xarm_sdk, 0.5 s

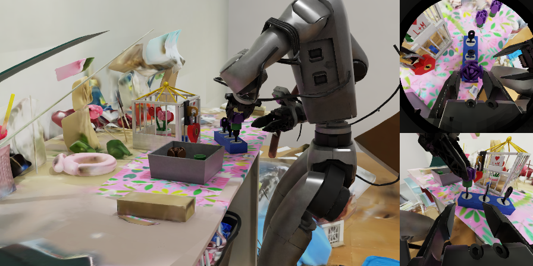R 123 -87 58, 70 69 -16, 70 -71 0, 49. L 178 -29 92, 33 -56 -76, -86 -52 1, 37. Camera -66 1226 368, 26 -94 -24, -96 -26 0
right.set_servo_cartesian([123.5, -87.0, 57.9, 179.7, -80.9, 45.0])
right.set_gripper_position(512)
left.set_servo_cartesian([178.0, -29.0, 92.4, 179.2, -40.7, -58.5])
left.set_gripper_position(383)

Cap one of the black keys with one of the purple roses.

right.set_servo_cartesian([123.5, -86.9, 57.9, 179.7, -80.9, 45.0])
right.set_gripper_position(523)
left.set_servo_cartesian([176.4, -29.5, 87.7, 180.1, -40.4, -59.1])
left.set_gripper_position(314)
